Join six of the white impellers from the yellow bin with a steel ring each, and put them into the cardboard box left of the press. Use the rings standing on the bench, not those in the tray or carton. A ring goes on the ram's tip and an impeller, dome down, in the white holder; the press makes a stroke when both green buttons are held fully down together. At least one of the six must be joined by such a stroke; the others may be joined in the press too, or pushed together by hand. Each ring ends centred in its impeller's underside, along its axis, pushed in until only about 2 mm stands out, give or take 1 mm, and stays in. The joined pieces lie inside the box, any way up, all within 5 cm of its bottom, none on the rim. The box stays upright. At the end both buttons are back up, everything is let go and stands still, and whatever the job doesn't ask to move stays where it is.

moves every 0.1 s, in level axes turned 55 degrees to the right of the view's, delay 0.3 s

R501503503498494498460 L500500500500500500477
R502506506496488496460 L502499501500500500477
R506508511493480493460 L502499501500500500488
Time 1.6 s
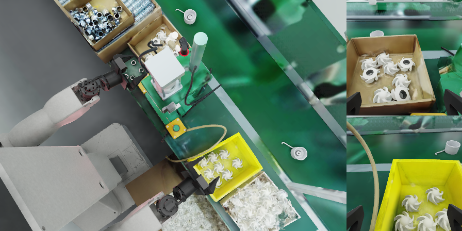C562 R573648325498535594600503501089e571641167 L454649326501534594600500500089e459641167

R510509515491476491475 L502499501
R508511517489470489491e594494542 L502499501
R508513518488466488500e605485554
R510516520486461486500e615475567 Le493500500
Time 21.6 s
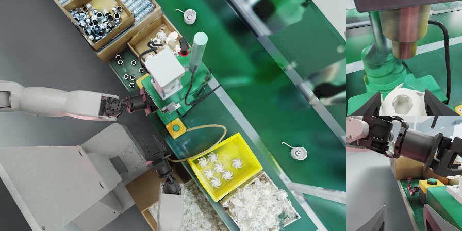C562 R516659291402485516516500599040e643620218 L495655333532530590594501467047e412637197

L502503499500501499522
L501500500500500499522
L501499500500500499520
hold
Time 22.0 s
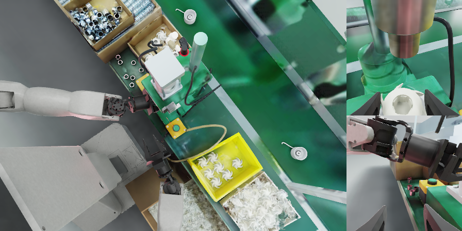C562 R516659291402485516516500599040e643620218 L496657334532530590594501466048e413638198

hold
hold
hold
L494497488
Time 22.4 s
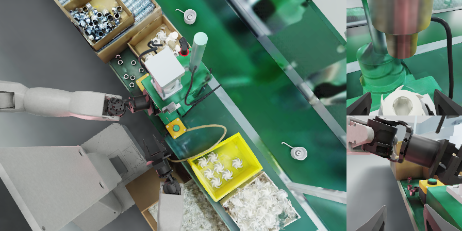C562 R516659291402485516516500599040e643620218 L496657334532530590594501466067e413638197

L489494477
L480494460497499501500
L472496454494498503500
L480498467496498503500
L471503471488495505471e489485472
L453502473481490507471e493486470
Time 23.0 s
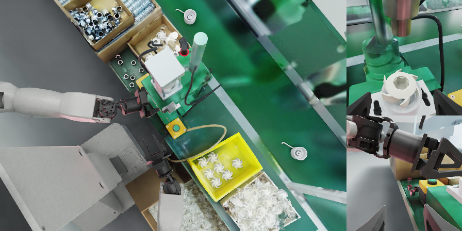C562 R516659291402485516516500599040e643620218 L492654324532532589594499467067e408634190

L441498469477487508483
L446504465475488508500
L444510474473491505500
L441515481471494501500
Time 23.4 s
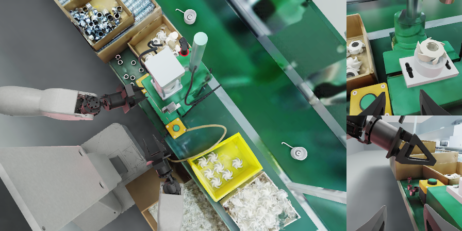C562 R516659291402485516516500599040e643620218 L476654313519550584597502477036e403628180

L440515494472496498500e467484524
L445514503473497496500e433461549
L460522505482503498500e424448549
L456524510491505503500e427442543
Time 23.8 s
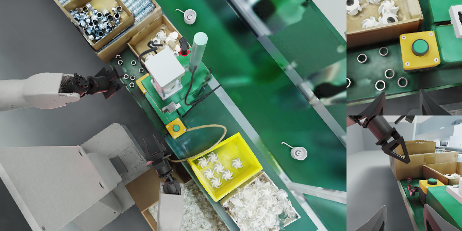C562 R516659291402485516516500599040e643620218 L452658304507579561599500488037e400624174

L464526510497506505500e437443536
L475527508501507505500e446447532
L483523507502506504500e459457529
L487518508502504504500e470468526
